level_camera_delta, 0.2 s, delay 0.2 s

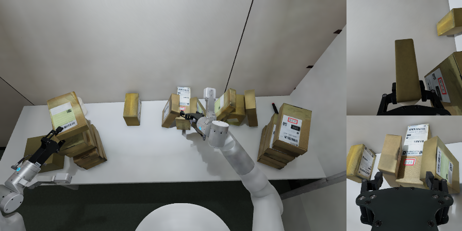R 44 791 467, -33 61 72, 93 36 12, 70. L -462 670 317, 39 12 91, -8 99 -9, 38. Camera 1030, -4 87 50, 100 4 0

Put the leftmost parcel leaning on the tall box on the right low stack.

R464508512489506500501 L470502488499506498462
